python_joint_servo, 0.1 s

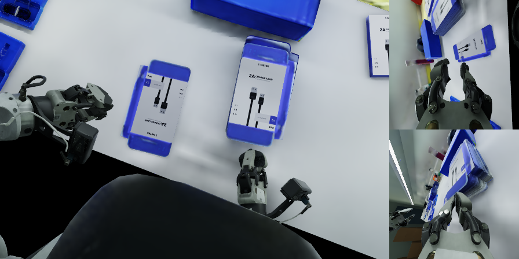R joints -123 -90 79 -105 -44 -19 -2, 316 -80 85, 93 35 -13, 8 -54 -84, 0. L joints 132 -39 -111 -131 122 -35 20, 289 232 185, 49 -63 -60, -71 12 -70, 25. Camera 185 0 1037, 14 5 -99, 35 -94 0
right.servo_j([-2.143, -1.568, 1.376, -1.841, -0.772, -0.330, -0.040])
right.gripper.move(0.000)
left.servo_j([2.300, -0.678, -1.933, -2.281, 2.129, -0.603, 0.356])
left.gripper.move(0.025)

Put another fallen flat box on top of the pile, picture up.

right.servo_j([-2.111, -1.550, 1.370, -1.843, -0.846, -0.302, -0.034])
left.gripper.move(0.026)
